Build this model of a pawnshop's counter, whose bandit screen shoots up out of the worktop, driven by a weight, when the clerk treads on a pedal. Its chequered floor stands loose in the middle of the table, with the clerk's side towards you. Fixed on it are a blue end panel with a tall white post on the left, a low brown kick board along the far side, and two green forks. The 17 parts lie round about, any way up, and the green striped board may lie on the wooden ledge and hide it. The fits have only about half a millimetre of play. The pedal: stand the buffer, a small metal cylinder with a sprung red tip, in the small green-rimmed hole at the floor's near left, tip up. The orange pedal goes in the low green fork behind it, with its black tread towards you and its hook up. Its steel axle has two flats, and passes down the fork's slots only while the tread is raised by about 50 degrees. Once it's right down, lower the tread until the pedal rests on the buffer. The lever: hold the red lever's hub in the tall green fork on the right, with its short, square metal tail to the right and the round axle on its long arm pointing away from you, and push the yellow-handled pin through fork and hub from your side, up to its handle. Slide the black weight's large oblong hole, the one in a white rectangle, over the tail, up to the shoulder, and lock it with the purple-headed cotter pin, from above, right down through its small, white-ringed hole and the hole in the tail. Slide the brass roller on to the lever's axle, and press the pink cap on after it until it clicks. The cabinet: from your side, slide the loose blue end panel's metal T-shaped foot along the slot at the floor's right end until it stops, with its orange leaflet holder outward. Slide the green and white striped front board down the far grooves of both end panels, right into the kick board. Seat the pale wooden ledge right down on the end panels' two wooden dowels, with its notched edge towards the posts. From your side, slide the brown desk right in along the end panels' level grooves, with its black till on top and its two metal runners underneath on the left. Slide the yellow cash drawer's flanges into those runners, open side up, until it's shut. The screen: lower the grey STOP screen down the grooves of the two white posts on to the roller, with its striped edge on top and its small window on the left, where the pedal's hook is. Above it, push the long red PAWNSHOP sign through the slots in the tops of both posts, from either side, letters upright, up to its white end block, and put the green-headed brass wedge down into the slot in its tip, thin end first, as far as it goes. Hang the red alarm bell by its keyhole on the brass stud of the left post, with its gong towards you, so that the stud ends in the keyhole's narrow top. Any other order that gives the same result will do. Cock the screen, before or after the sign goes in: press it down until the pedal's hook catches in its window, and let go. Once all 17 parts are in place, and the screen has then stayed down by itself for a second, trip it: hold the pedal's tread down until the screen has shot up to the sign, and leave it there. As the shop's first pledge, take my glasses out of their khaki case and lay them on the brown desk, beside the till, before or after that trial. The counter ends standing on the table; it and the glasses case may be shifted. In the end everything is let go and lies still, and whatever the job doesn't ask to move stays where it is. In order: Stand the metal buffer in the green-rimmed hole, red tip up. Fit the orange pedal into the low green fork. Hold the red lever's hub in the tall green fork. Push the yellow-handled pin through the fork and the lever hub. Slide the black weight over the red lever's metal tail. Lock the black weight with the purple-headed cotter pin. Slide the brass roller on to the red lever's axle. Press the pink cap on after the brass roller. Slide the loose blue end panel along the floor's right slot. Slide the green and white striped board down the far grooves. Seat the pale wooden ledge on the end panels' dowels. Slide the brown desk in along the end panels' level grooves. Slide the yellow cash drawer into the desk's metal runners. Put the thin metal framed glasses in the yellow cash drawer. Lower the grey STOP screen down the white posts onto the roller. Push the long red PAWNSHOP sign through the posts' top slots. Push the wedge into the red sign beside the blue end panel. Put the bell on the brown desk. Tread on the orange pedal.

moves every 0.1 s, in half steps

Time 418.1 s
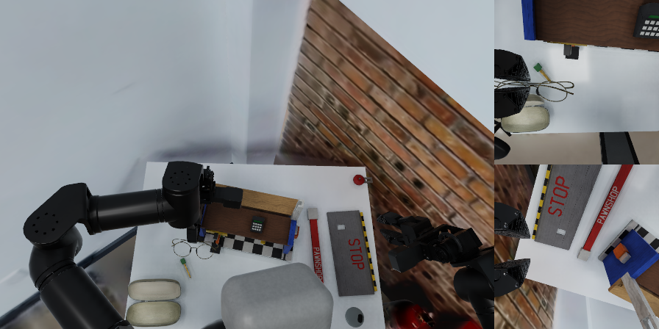C566 R601760319470586540466451580028e639706209 L470765308497591459491459409005e411686291

L552488554506504498500
L552492556506506500500e557474536
L552494556504506500500e561472536
L548498559504506500500
